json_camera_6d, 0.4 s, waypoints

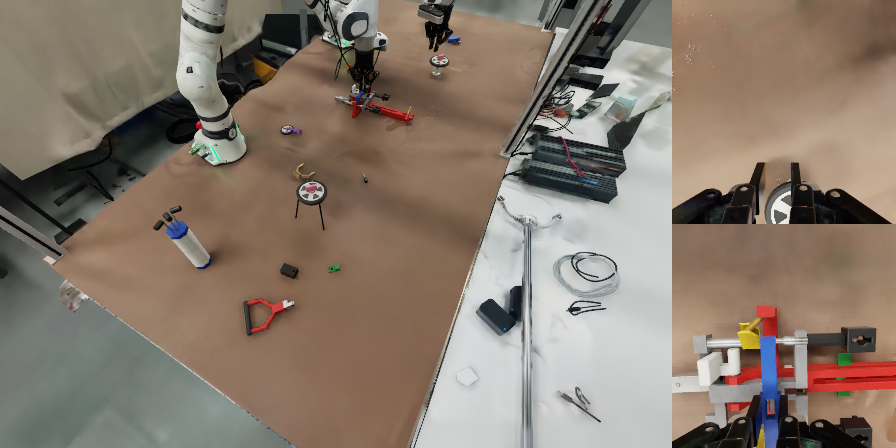R 118 -587 1324, 4 59 81, 89 35 -30, 18. L 436 -789 1359, 1 57 82, -64 -63 44, 24. Camera 852, -2 -57 -82
{"right": {"position": [0.118, -0.587, 1.324], "rotation": [0.455, -0.728, 0.512, 0.890, 0.348, -0.296], "gripper": 0.018}, "left": {"position": [0.436, -0.789, 1.359], "rotation": [-0.770, 0.530, -0.356, -0.638, -0.630, 0.442], "gripper": 0.024}}

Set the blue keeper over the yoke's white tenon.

{"right": {"position": [0.120, -0.580, 1.333], "rotation": [0.455, -0.729, 0.511, 0.890, 0.346, -0.299], "gripper": 0.000}, "left": {"position": [0.436, -0.788, 1.359], "rotation": [-0.770, 0.531, -0.355, -0.638, -0.630, 0.443], "gripper": 0.023}}
